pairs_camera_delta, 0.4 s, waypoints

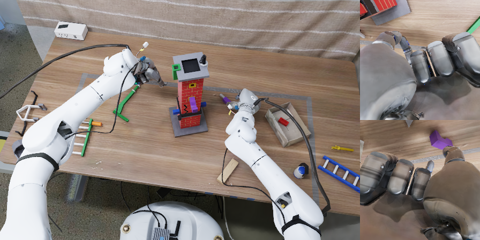R 224 -79 1241, -22 14 96, -79 55 -27, 28, tips -49 -143 234, -46 -178 233, -20 -143 135, 1 -143 131, 21 -149 124. L -67 -134 1164, 43 72 54, -37 -41 83, 0, tips -57 162 212, -58 167 214, -32 149 122, -11 151 120, 9 156 112. Camera 1116, 0 -48 -88

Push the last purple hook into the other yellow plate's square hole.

R: position x=-5 y=+13 z=+47 rotation rx=-0.9 ry=-0.2 rz=+1.8 grip=+2 thumb thumb_x=+0 thumb_y=-1 thumb_z=+0 middle middle_x=+0 middle_y=+0 middle_z=+0 | L: position x=+0 y=+0 z=+0 thumb thumb_x=+0 thumb_y=-1 thumb_z=+0 index index_x=+0 index_y=+0 index_z=+0
